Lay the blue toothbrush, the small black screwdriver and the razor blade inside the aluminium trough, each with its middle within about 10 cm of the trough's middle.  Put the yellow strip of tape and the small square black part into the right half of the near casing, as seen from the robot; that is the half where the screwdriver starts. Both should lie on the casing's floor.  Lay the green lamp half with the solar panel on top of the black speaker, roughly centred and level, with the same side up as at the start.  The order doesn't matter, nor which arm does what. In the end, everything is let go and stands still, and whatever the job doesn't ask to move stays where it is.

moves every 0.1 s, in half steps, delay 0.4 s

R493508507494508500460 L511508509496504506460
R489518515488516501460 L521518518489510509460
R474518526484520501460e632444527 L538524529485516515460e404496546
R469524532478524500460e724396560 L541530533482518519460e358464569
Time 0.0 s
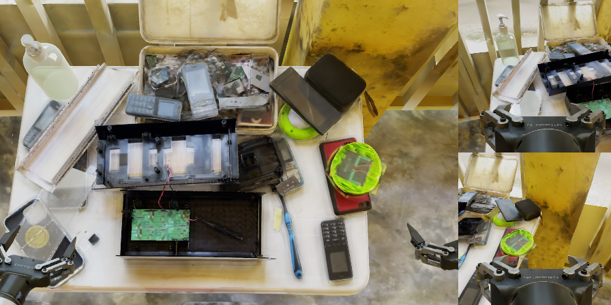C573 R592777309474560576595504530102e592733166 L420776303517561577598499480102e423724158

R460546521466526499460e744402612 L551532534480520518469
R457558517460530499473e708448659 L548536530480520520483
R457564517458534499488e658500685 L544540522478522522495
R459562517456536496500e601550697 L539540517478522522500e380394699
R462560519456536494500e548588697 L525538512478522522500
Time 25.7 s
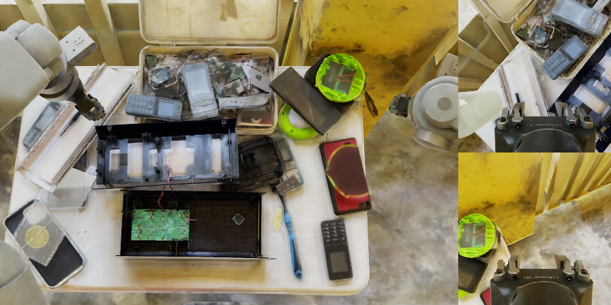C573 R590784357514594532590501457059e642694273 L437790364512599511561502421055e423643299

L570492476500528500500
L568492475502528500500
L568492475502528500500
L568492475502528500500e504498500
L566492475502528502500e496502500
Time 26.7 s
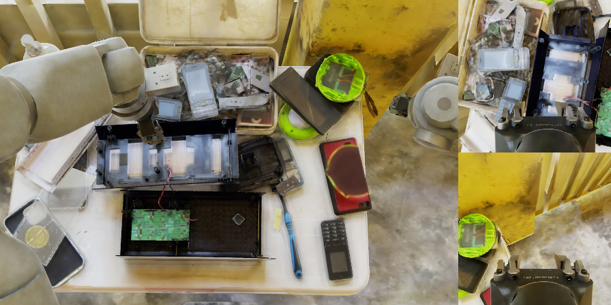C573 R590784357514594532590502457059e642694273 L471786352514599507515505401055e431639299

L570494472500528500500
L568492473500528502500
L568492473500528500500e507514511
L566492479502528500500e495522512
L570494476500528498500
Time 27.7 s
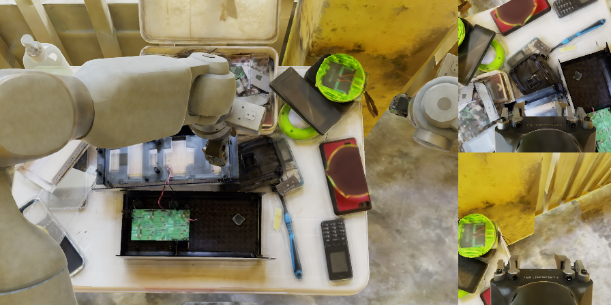C573 R590784357514594532590502457059e642694273 L504783339514599501464506407055e441642304

L570494480502530500500e523530516
L560508479502532500500e514548523
L562522481500534498500
L541536485500532500500
L522540496502526500500e508556521
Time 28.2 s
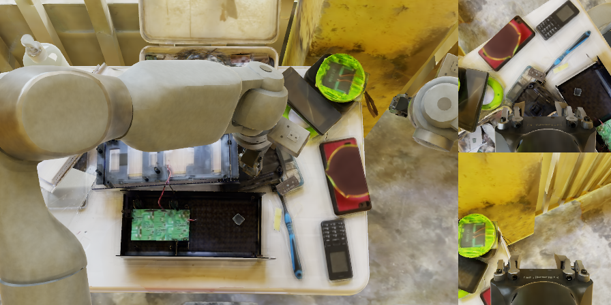C573 R590784357514594532590502457059e642694273 L520782332512599499440506420055e448647307

L508540501502520502500e488564521
L510520497500508500500
L508512501500506498500
L504516504502508498500e483540509
L502522502502508500500e479550510
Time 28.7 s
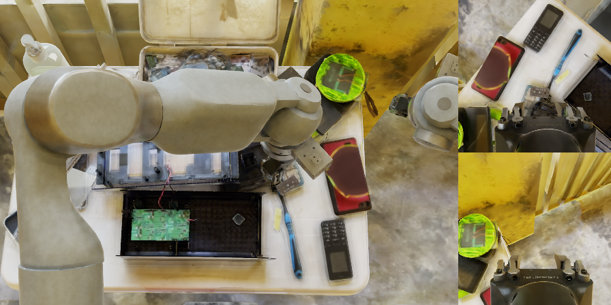C573 R590784357514594532590502457059e642694273 L528791329510599497421506439055e452658312

L504516498498506500500
L504510502
L502510504502504500500e484532505
L502512500502506500500e480540504
L504510498498504498500
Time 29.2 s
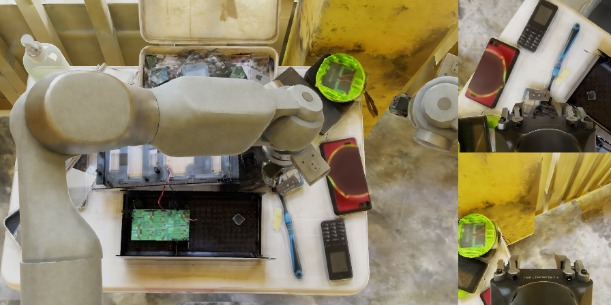C573 R590784357514594532590502457059e642694273 L529795329510599496417506444055e450668314

L504508504
L500504506
Le492510501
Le492508501
hold
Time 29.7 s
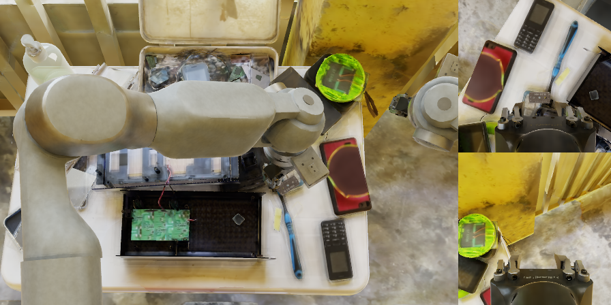C573 R590784357514594532590502457059e642694273 L530798329510599496415506447055e448673315

hold
hold
L502502502
L502508500502502500500
L502512500
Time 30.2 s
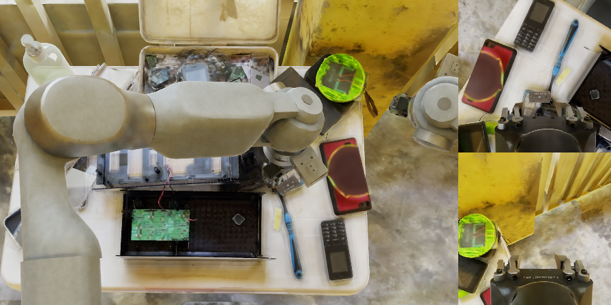C573 R590784357514594532590502457059e642694273 L529799329510599496415506447055e447675315

L500510498e492524501
L498512500e488526501
L502512498
L502512500
L502508502
L502508500
L500512500
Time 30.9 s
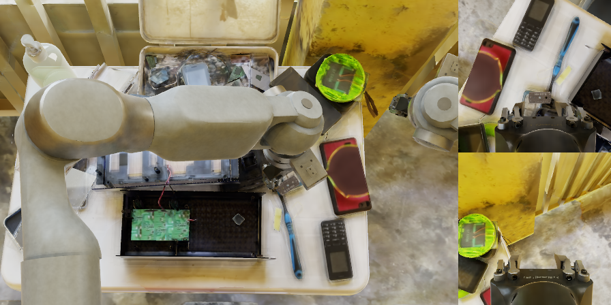C573 R590784357514594532590502457059e642694273 L529801329510599496415506448055e447679316

L500514500e496518500
L500510500e496518500
L502508498
L500510502
L500512502
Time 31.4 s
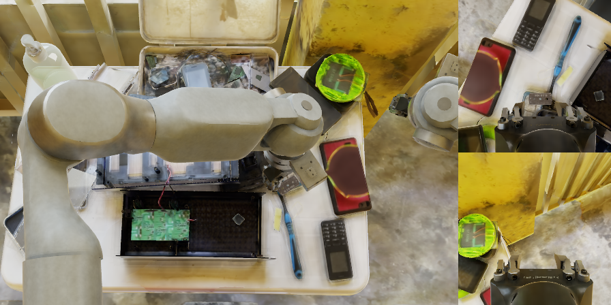C573 R590784357514594532590502457059e642694273 L530804329510599497415506448055e447681316

L500510502
L502510500
L502512498
L500514498
L500512500
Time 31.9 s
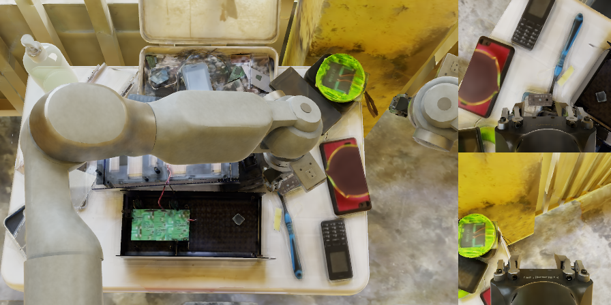C573 R590784357514594532590502457059e642694273 L530806329510599496415506448055e447683316

L500510500
L502510500
L500510500
L500510500
L500510500
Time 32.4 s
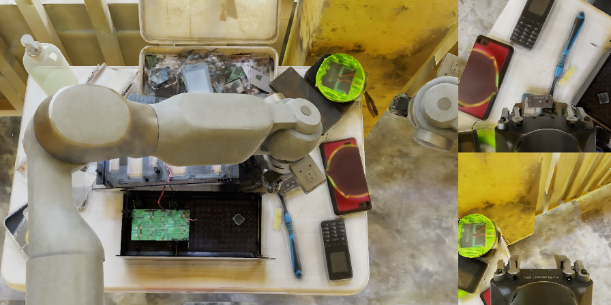C573 R590784357514594532590502457059e642694273 L530808329510599496415507448055e447685316

L500500500
hold
hold
hold
L500504500
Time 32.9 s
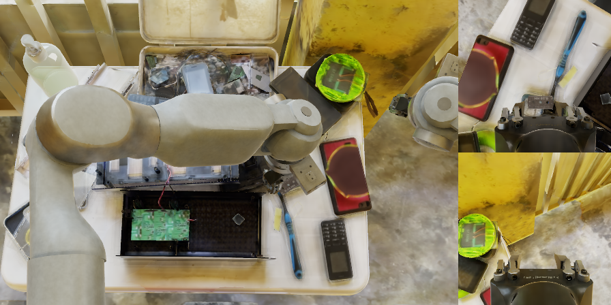C573 R590784357514594532590502457059e642694273 L530809329510599496415507448055e448685316

L500506500
L500504500500500500460
L498504500500500500460
L494506496498500502460
L494506496498500502460
L494506496500500502460
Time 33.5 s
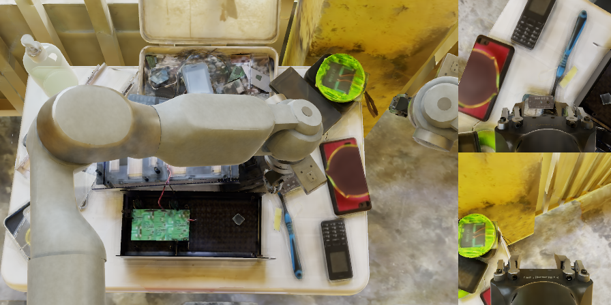C573 R590784357514594532590502457059e642694273 L531809329511599497415507448045e448685316

L494506496
L494506496
L494506496
L494506496
L494506496
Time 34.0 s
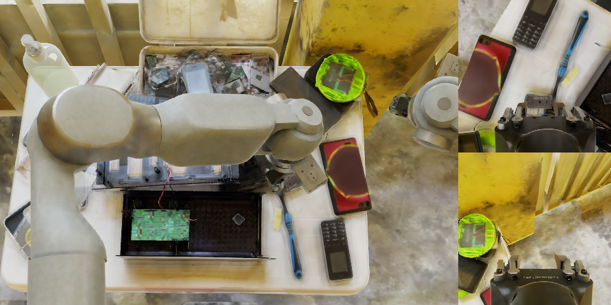C573 R590784357514594532590502457059e642694273 L531809329510599497415507448045e448685316

L494506496
L494506496
L494506496
L494488496
L494470496
L498444498
L504428500500498498490
L504424500500496498490
L500426502500494498490
L482434505500494500490
L465442507498492500490
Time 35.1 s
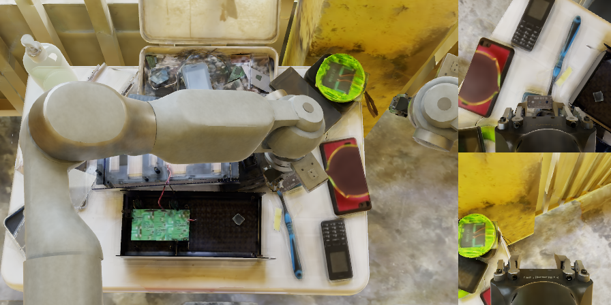C573 R590784357514594532590502457059e642694273 L530800328509600496415506447045e445680315

L449464508498492500490e441492487
L439480511500494500490e435502485
L435494505498494500490
L435498507
L431502511500496500490
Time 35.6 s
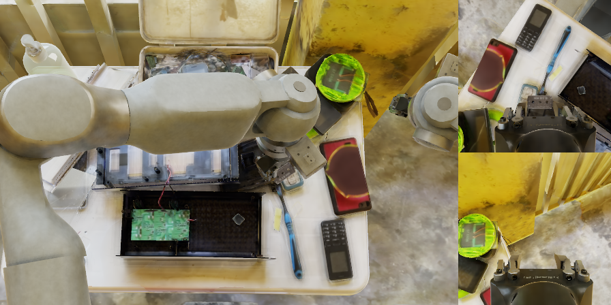C573 R590784357514594532590502457059e642694273 L523785330509600496419505442045e437672313

L431502511500494500490
L433500511500494500490
L433500511500494500490
L433500511500494500490
L433502513500494500490
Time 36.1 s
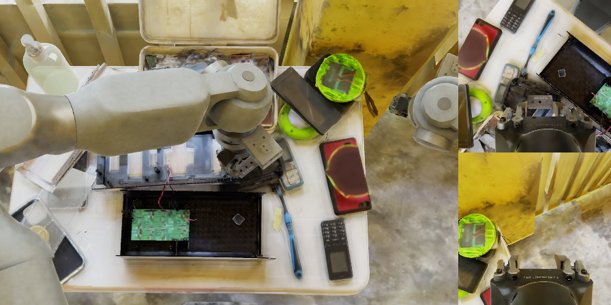C573 R590784357514594532590502457059e642694273 L505785332509600496422504438045e421671308

L433502513500494500490
L431500511
L431500511500494500490
L431500513500494502490
L431502513500494502490
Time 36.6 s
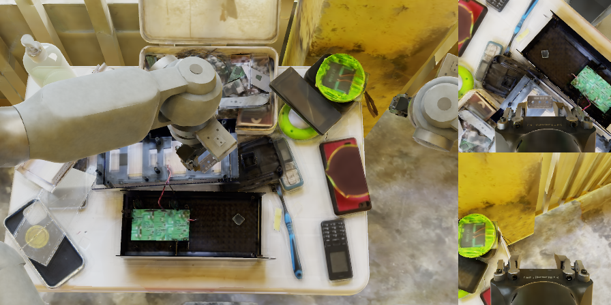C573 R590784357514594532590502457059e642694273 L487786335509600496426503433045e409670301

L431500515500494500490
L429500512500494500490
L429500514500492500490
L431500515500494500490
L429502514500494502490
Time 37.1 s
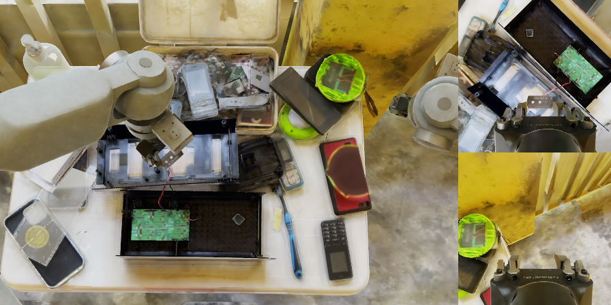C573 R590784357514594532590502457059e642694273 L469786337508600495429502430045e398670294

L429500514500492502490
L429500514500492500490
L428500516502494500490
L426502516500494500490
L429500514500494500490
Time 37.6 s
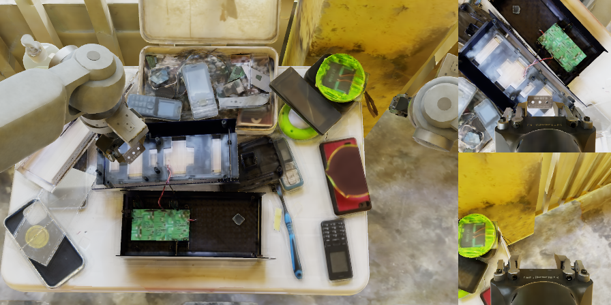C573 R590784357514594532590502457059e642694273 L451787340507600495433501426045e390671286

L426500516500492502490
L429500514500492502490
L426500516502492500490
L427502514500494500490
L427506514500494502490
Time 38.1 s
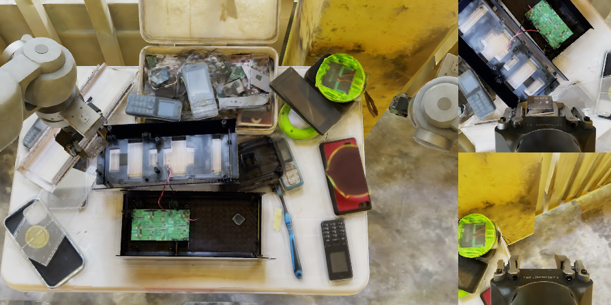C573 R590784357514594532590502457059e642694273 L433788343507600495436501423045e384672279

L435522515500492502490
L439538511500490500490
L459548507500492500490
L478548504500494502490
L492542503500496502490
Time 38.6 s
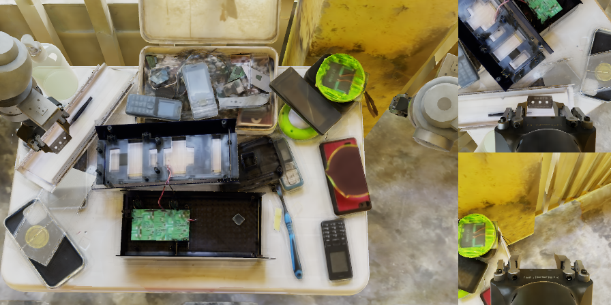C573 R590784357514594532590502457059e642694273 L417789346507600495440500420045e382673275

L498522504
L498518504
L500520506
L500520502
L500516502
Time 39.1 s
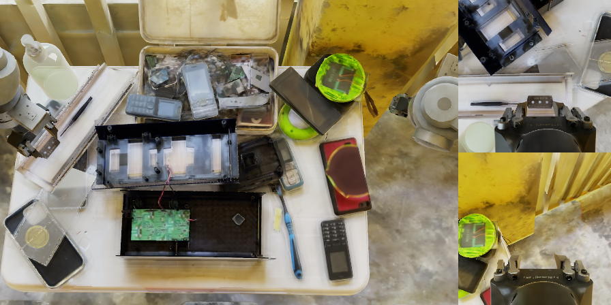C573 R590784357514594532590502457059e642694273 L409801346506600494445499417045e383677277

L502514504
L500512504
L500510504
L500510502
L502512502
